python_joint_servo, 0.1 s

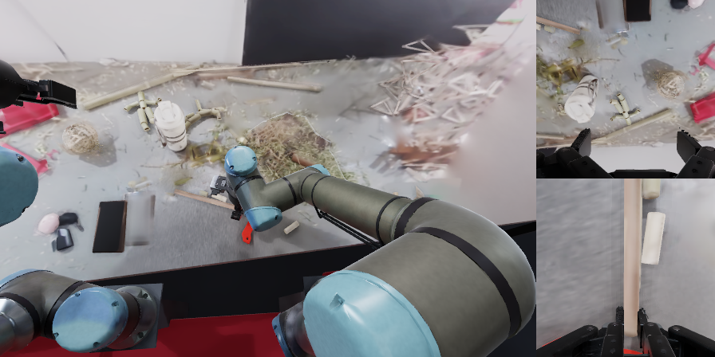R joints 113 -84 135 -140 -91 131, 301 -23 20, -1 -2 -100, 95 -30 0, 15. L joints 73 -126 112 -104 -82 -14, 379 354 425, 49 1 -87, 0 100 1, 88. Camera 3 0 858, 44 -13 -89, -6 -99 11
right.servo_j([1.966, -1.472, 2.354, -2.437, -1.591, 2.284])
right.gripper.move(0.015)
left.servo_j([1.274, -2.203, 1.950, -1.823, -1.428, -0.250])
left.gripper.move(0.088)

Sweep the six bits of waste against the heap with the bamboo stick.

right.servo_j([1.938, -1.457, 2.335, -2.432, -1.591, 2.285])
right.gripper.move(0.000)
